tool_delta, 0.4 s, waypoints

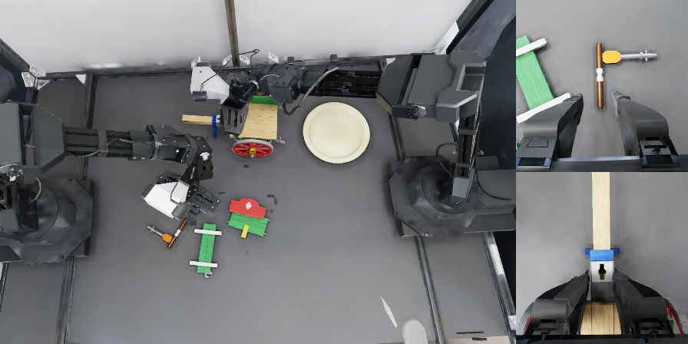R -93 742 379, -45 89 2, 5 0 100, 22. L -183 763 130, -31 79 -53, -87 0 50, 30. Camera 810, -1 95 31, 100 1 0

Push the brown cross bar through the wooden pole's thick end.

R500500500500500500478 L486504535500500500501
